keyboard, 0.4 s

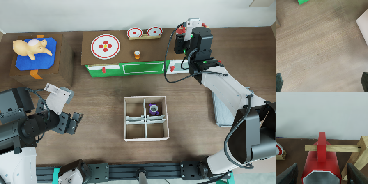R 196 576 471, -6 43 90, 100 1 6, 53. L -239 562 138, 18 87 46, 93 0 -36, 92. Camera 791, 0 94 35, 100 0 0

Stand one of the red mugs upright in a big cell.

R> x6
